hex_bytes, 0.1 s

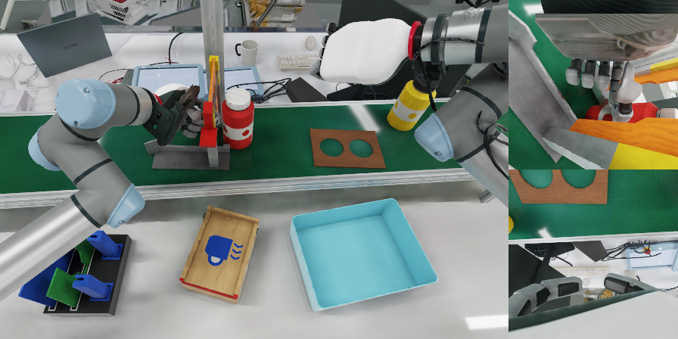R 207 423 544, 9 87 48, -100 8 4, 21, tips -26 100 205, -24 140 209, -33 93 138, -54 91 136, -77 93 132. L -59 568 533, 92 38 -2, -18 49 85, 0, tips 4 120 188, 7 136 190, 21 107 130, 41 110 127, 63 116 119. Camera 825, 4 83 56, 100 -5 0

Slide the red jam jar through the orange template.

800800800800800800C1380080080080080080080080080080080080080080080081780F7CF800800800FFF800800800800800800800800800800800800800800800
